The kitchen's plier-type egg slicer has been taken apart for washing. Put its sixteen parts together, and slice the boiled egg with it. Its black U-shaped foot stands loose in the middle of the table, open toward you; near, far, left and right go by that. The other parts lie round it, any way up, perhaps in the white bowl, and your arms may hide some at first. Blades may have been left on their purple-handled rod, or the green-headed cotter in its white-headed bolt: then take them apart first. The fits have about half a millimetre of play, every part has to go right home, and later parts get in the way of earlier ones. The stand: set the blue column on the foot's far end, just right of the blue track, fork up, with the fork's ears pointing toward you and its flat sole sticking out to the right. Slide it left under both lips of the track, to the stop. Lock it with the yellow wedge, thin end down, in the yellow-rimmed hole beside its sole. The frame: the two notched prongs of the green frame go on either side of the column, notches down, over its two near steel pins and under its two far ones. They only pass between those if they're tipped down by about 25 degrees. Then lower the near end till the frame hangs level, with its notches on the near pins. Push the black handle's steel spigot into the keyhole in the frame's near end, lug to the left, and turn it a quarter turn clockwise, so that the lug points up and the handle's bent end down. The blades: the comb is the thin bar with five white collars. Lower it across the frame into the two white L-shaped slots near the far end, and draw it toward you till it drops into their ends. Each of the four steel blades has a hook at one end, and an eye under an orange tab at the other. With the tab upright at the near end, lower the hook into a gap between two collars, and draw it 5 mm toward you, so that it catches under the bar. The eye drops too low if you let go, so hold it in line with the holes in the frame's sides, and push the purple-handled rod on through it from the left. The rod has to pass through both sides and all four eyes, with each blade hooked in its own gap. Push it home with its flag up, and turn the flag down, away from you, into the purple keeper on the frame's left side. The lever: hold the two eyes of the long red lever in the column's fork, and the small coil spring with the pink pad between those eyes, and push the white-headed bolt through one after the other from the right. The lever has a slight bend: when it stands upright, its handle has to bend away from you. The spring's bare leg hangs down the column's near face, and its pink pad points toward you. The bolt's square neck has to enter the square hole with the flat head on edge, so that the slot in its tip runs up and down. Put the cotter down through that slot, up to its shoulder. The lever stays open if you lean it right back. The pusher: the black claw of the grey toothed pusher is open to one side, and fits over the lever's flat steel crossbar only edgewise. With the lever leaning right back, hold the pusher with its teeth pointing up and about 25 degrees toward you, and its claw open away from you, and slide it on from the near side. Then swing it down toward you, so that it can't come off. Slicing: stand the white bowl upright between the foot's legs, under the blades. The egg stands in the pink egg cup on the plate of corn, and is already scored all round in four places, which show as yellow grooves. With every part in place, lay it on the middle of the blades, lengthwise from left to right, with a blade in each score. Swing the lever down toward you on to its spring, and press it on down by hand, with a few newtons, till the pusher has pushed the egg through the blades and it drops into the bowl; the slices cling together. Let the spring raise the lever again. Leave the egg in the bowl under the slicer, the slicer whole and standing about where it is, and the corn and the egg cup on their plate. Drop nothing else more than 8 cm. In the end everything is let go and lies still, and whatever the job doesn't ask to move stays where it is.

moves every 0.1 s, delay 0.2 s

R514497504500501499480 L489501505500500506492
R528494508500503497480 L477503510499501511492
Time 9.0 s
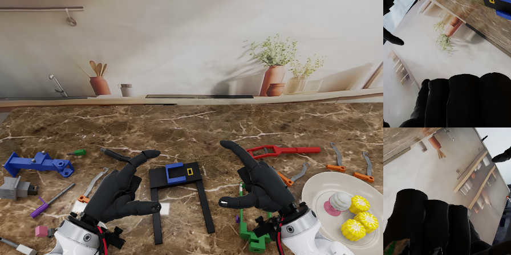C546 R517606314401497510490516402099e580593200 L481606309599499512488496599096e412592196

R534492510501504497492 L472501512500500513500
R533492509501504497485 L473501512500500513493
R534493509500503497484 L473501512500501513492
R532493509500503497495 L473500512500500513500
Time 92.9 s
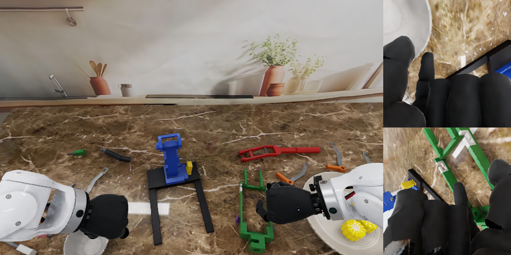C546 R553639316503598521599500484040e613558235 L448640298471594483581534548017e379555237

L499509498
L500506499
L501505497500501500491
L502505495500501500491
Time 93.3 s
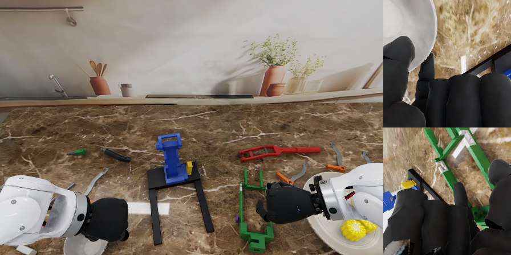C546 R553639316503598521599500484040e613558235 L447643297471594482581534548017e380556237

L502504494500501500490
L502502496
L501501498
L501501498
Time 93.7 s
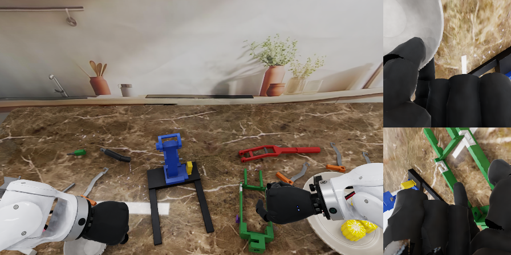C546 R553639316503598521599500484040e613558235 L447645296470594483581534547001e380557237

L501501498
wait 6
L501485500
L501471501
L514473514502498500500
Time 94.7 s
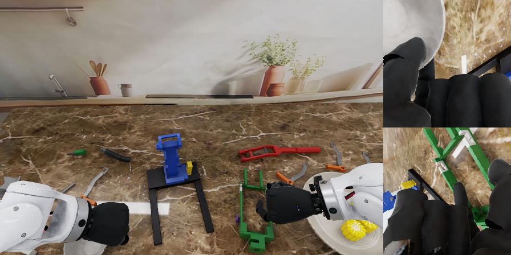C546 R553639316503598521599500484040e613558235 L448644295470594482581535547001e380557237

L527483522502497500500
L532490521501497499500
L528493523502496500500
L529495523502496500500
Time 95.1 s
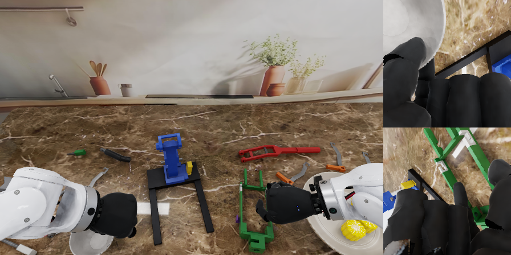C546 R553639316503598521599500484040e613558235 L455637298470594481580535548001e382558240

L532495523501497499500
L531495524501496499500
L531496525501495500500
L532496524501496500500
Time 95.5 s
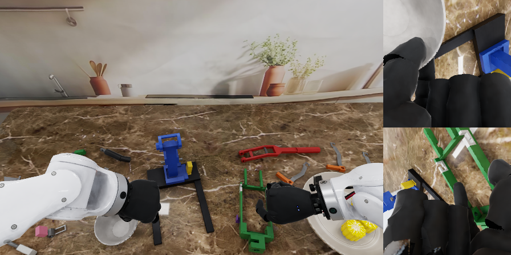C546 R553639316503598521599500484040e613558235 L467636305471594480578535552001e391564248

L519496516
L518496516501497499500e517509508
L524497520501496500500e525510512
L533495521501496499500
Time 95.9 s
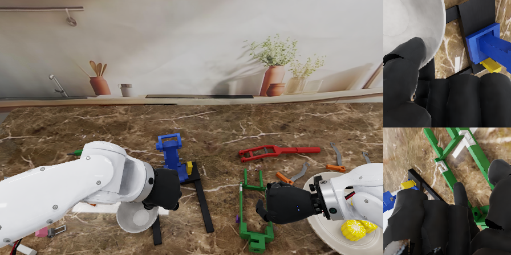C546 R553639316503598521599500484040e613558235 L478636312472594479576535555001e400568255

L531496523501496499500
L529496523501496499500
L525496520501496500500
L518497516501497500500
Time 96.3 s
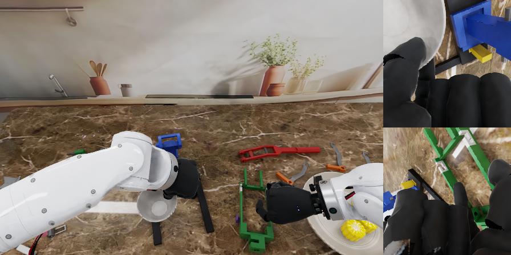C546 R553639316503598521599500484040e613558235 L490636319474594478573534559001e411571260

L514501513501497500500
L511504511
L510504508
L508503508
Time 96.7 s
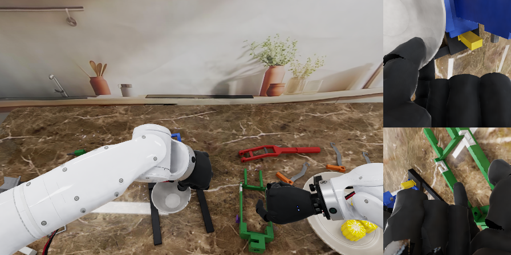C546 R553639316503598521599500484040e613558235 L498636324474594478571534562001e420572264

L506502507500498500500
L503503505
L500504504
L499505503
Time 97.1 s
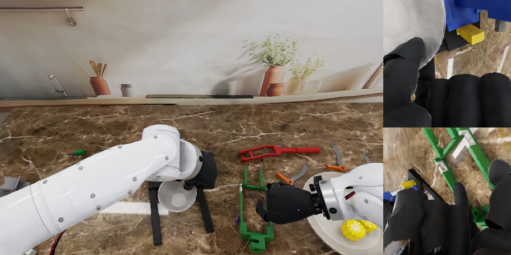C546 R553639316503598521599500484040e613558235 L501638325474594477570534562001e424572265

L500506502
L500504502
L500501502
L500499502
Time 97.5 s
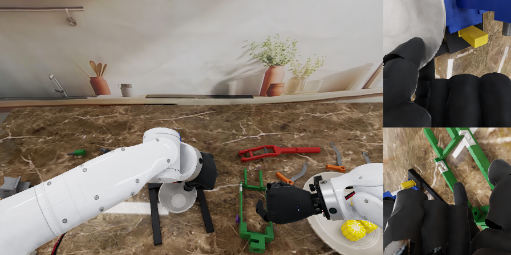C546 R553639316503598521599500484040e613558235 L501641326474594477570534563001e425573265

L501498502
L500498502
L500498502
L500498502
L500498502
L500498503
L500498502
L500498502
L500498502
L500498502
L500498502
L500498502
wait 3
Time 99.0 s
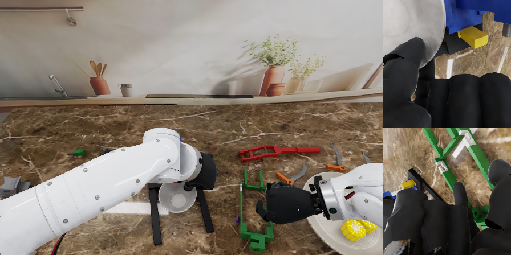C546 R553639316503598521599500484040e613558235 L501641326475594478570534563001e425573265

hold
L500504500
L500507500
L500509499
L500507498
L500505498
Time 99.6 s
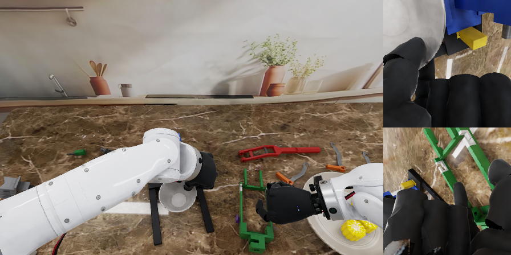C546 R553639316503598521599500484040e613558235 L501642327475594478570534563001e425573265

L500506499
L500505498
L500503498
L500502499
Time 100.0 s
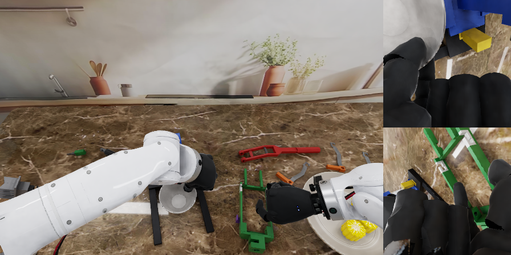C546 R553639316503598521599500484041e613558235 L501644327475594478570534563001e426573265

L500502499
L501502499
L501501498
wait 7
L500500500500500500514
L500500500500500500509
hold
